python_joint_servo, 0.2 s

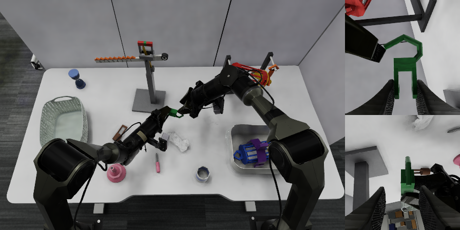R joints 20 117 -94 40 62 109, 391 -27 161, 2 62 -78, -97 21 15, 36. L joints -32 112 -40 6 -57 96, 386 31 132, 77 -60 -21, -11 20 -97, 23. Camera -1 11 857, 46 0 -89, -1 -100 0
right.servo_j([0.350, 2.047, -1.649, 0.694, 1.077, 1.896])
right.gripper.move(0.036)
left.servo_j([-0.558, 1.959, -0.692, 0.108, -1.001, 1.684])
left.gripper.move(0.023)

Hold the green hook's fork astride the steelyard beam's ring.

right.servo_j([0.362, 2.053, -1.643, 0.690, 1.065, 1.911])
left.gripper.move(0.000)
